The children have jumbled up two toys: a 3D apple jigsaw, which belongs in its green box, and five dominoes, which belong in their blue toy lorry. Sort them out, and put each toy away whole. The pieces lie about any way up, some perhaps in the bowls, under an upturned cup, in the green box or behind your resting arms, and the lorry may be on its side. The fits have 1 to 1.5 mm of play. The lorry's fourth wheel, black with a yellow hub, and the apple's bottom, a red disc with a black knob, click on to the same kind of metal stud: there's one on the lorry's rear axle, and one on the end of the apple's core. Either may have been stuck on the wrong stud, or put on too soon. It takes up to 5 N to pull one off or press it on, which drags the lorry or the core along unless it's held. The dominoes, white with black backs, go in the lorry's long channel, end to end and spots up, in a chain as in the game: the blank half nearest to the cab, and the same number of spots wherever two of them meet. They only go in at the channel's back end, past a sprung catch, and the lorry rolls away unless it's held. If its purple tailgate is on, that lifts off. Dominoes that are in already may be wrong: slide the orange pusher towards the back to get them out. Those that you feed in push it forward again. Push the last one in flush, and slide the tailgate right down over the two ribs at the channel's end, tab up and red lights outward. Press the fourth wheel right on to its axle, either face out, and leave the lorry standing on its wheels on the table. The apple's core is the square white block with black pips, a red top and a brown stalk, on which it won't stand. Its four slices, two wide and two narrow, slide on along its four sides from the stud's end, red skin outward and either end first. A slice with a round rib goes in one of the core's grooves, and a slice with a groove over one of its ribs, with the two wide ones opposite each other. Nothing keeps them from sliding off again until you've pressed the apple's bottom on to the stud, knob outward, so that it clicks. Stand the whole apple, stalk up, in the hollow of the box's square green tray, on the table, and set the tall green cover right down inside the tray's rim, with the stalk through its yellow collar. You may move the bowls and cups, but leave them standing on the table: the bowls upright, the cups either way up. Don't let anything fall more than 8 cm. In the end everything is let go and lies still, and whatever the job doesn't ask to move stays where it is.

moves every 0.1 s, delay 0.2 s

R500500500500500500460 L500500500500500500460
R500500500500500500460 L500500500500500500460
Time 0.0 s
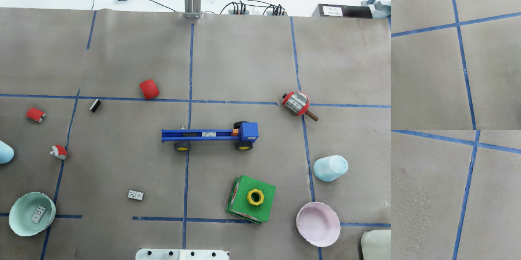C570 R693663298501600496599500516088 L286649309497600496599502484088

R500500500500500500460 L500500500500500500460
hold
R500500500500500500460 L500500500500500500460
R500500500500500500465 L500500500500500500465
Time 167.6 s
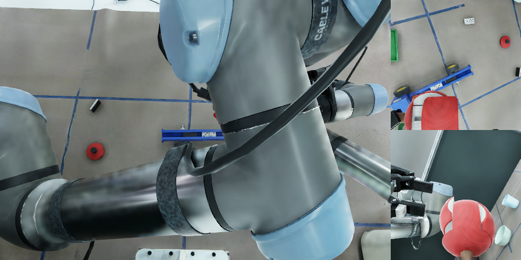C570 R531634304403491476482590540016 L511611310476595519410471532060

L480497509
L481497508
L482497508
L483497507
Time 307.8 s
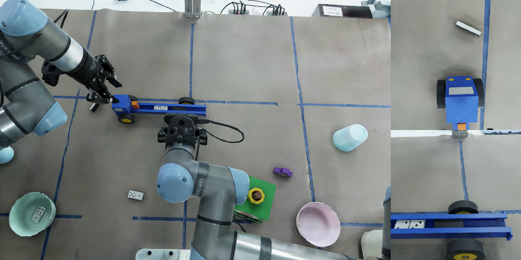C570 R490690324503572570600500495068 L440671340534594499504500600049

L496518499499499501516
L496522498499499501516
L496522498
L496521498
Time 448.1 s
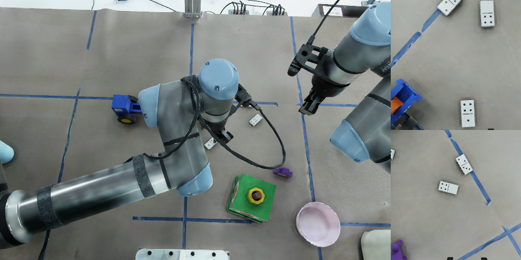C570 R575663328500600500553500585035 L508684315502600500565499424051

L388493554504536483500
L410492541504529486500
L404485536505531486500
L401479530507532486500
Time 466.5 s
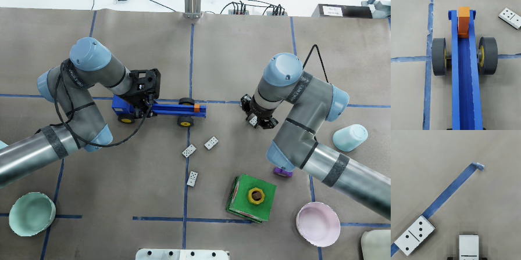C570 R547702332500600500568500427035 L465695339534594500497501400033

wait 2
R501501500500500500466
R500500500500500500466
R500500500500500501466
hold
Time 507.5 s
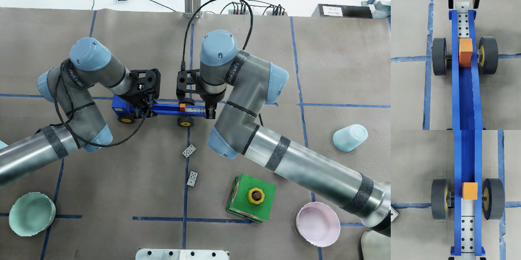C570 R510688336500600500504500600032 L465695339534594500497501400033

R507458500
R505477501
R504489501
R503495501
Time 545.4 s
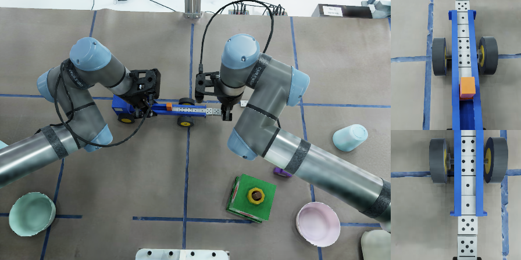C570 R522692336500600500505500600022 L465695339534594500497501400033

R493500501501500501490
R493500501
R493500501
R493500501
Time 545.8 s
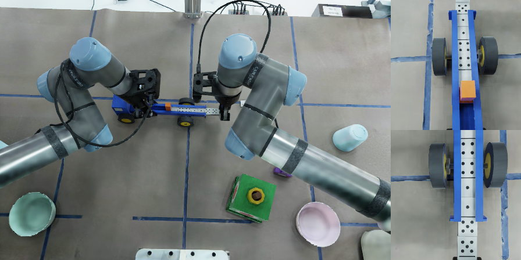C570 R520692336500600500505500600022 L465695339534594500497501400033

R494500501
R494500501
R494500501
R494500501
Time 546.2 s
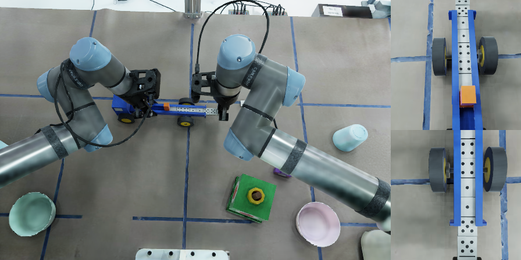C570 R519692336500600501505499600022 L465695339534594500497501400033

R494500501
R494500501
R494500501
R495500501
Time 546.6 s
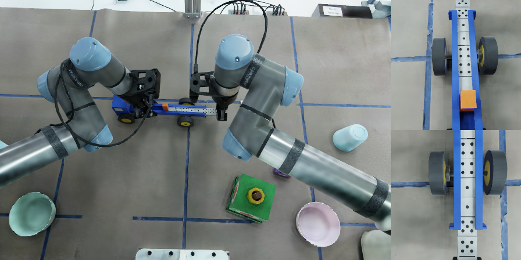C570 R518692336500600501505499600022 L465695339534594500497501400033

R496500500
R497500500
R497500500
R498500500
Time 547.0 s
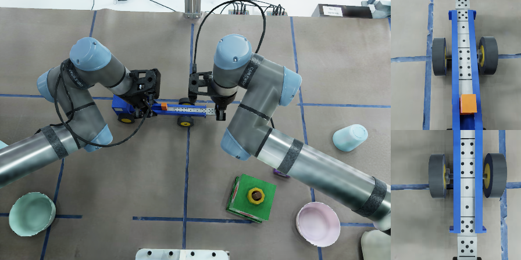C570 R517692336500600501505499600022 L465695339534594500497501400033

hold
hold
hold
hold
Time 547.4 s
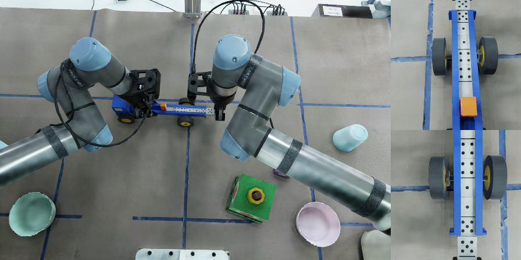C570 R517692336500600501505499600022 L465695339534594500497501400033

hold
R500501501
R500501501499500501490
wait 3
R500499502
hold
R499499501
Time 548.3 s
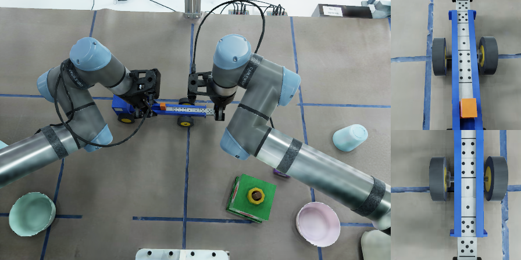C570 R516693336499600500505500600022 L465695339534594500497501400033

R498500500
R498500500
R497500500
R497500499
R497500499
R496500499
R495500499
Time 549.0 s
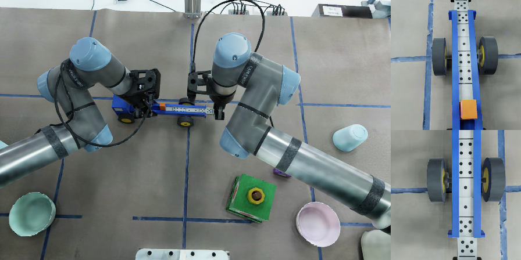C570 R516693337499600500505500600022 L465695339534594500497501400033

R494500499
R493500499
R500500500
hold
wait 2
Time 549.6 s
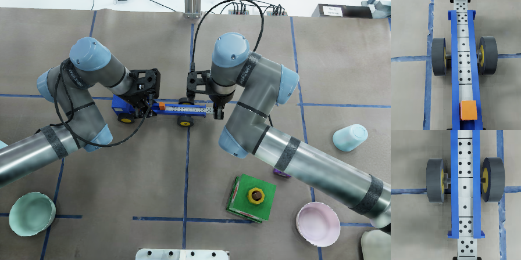C570 R516693337499600500505500600022 L465695339534594500497501400033

R501500500
R502500500
R503500500
R503500500
R503500499
R502501499
R502501499
hold
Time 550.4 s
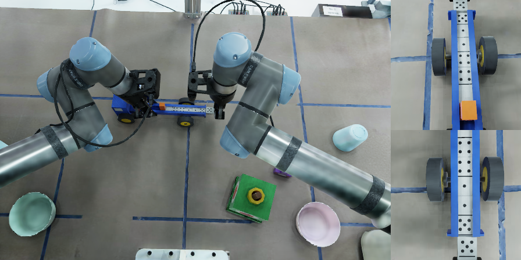C570 R516692337499600500505500600022 L465695339534594500497501400033

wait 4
R500500499
R500499498
R499499498
R499499498
hold
R499500499
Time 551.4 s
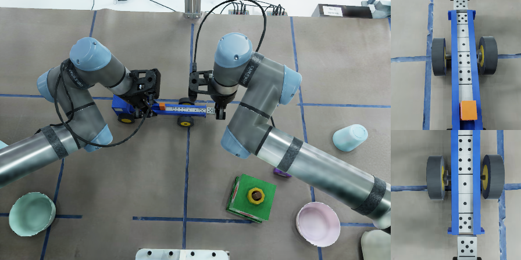C570 R517692337499600500505500600022 L465695339534594500497501400033

R498501499
R498501499
R497501499
R497500500
R497500500
R497499501
R497500501
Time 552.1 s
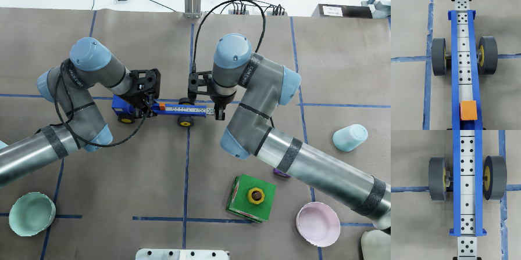C570 R516693336499600500505500600022 L465695339534594500497501400033

R497500501
R496500501
R495499501
R495499500
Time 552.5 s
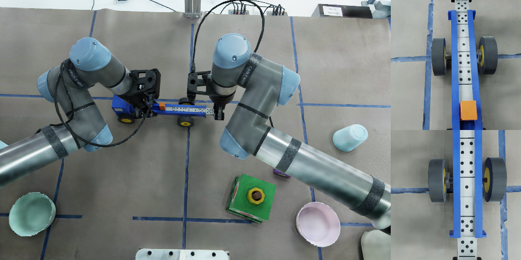C570 R516693337499600500505500600022 L465695339534594500497501400033

R494499500
R494499500
R495499500
R495499501
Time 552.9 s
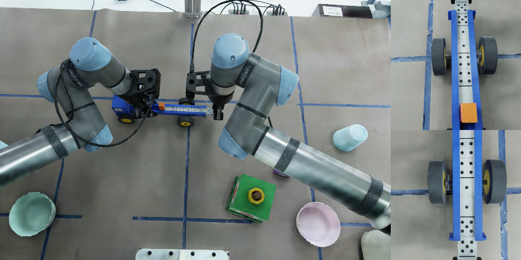C570 R515693337499600500505500600022 L465695339534594500497501400033

R495499501500500499490
R495499501
R495499501
R495500500
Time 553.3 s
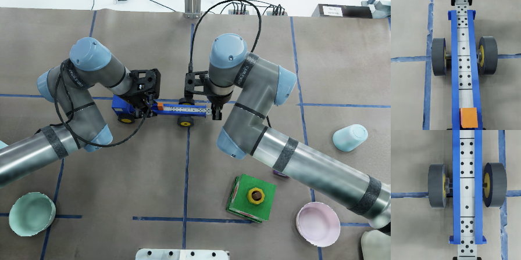C570 R514693337499600500505500600022 L465695339534594500497501400033

R495500501
R496500501
R496500501
R496500501
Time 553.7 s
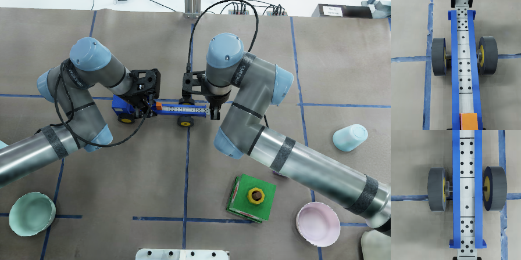C570 R513693337500600500505500600022 L465695339534594500497501400033

R496500501
R496499501
R495499501
R496499501
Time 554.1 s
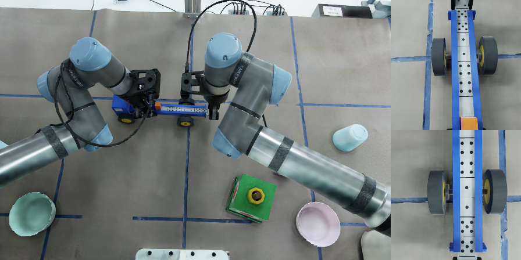C570 R512693337500600500505500600022 L465695339534594500497501400033

R496499501
R496500501
R496500500
R496500500
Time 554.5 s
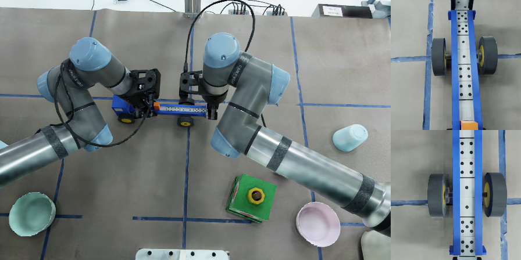C570 R511693337500600500505500600022 L465695339534594500497501400033

R497500500
R498500500
hold
hold
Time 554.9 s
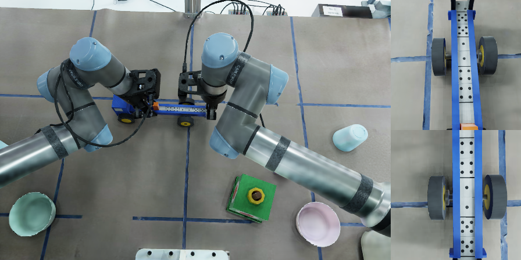C570 R511693337500600500505500600022 L465695339534594500497501400033

hold
R499499500500500500514
R499499500500500500510
R500499500500500500510
R500500500500500500510
R501500500500500500507
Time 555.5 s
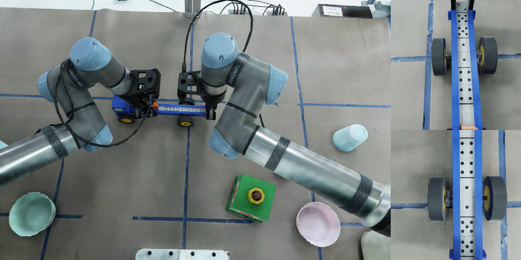C570 R510693337500600500505500600023 L465695339534594500497501400033

hold
hold
hold
hold
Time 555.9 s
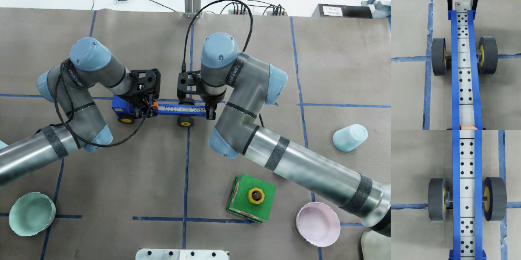C570 R510693337500600500505500600031 L465695339534594500497501400033

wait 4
R503488501
R507475501
R509463501
R511455501
R508463501
R506474501
R504484501
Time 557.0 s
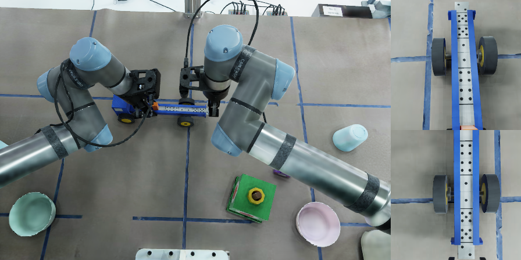C570 R512685337500600500505500600031 L465695339534594500497501400033

R502492501
R501496501
hold
hold
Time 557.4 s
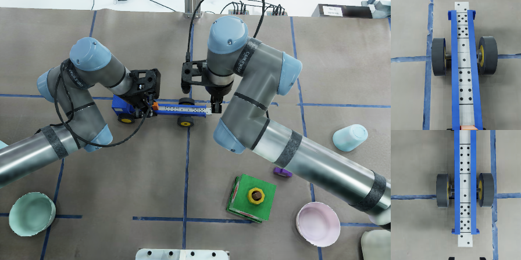C570 R513680337500600500505500600031 L465695339534594500497501400033

hold
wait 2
R533510515
R598523540500499500500
R597522539
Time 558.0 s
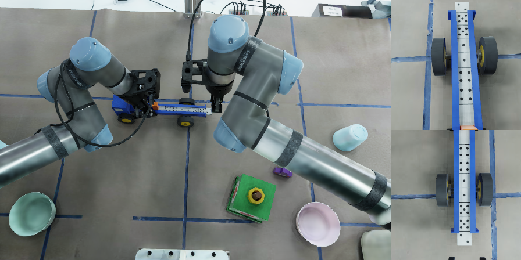C570 R513680337500600500505500600031 L465695339534594500497501400033

R619524544
R588516530
R561511520
R536506511
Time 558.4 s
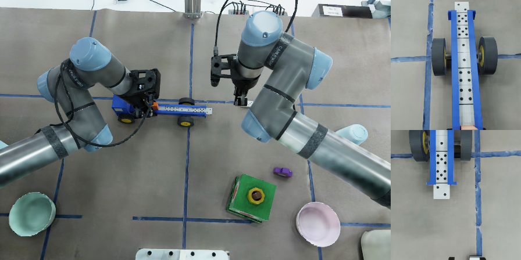C570 R535685345500600500504500600031 L465695339534594500497501400033

R518503505
R509502502
R504501501
R502501500
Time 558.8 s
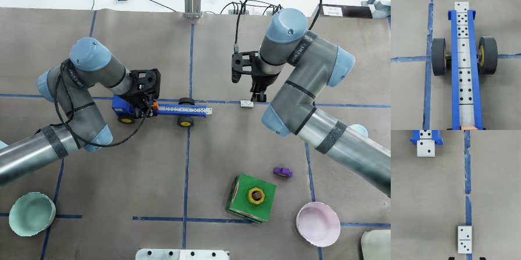C570 R546687349500600500504500600031 L465695339534594500497501400033

hold
hold
hold
hold
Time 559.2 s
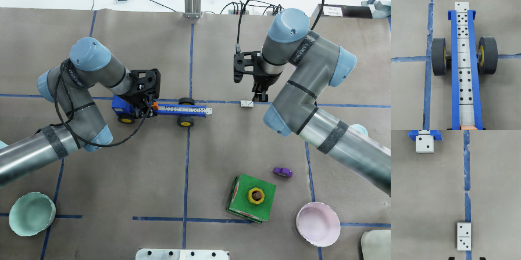C570 R547687349500600500504500600031 L465695339534594500497501400033

R499505500500500500506
R499511500500500500506
R498516500500500500506
R498518499500500500506
R497518499
R497518499
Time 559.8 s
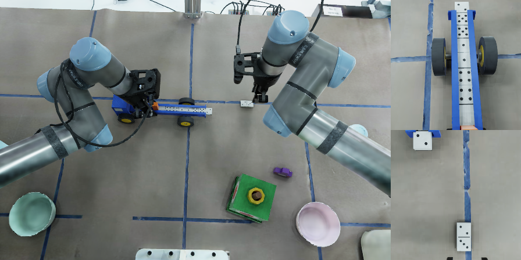C570 R548689349500600500504500600036 L465695339534594500497501400033

R497516499
R497515499
R497514499
R498511499
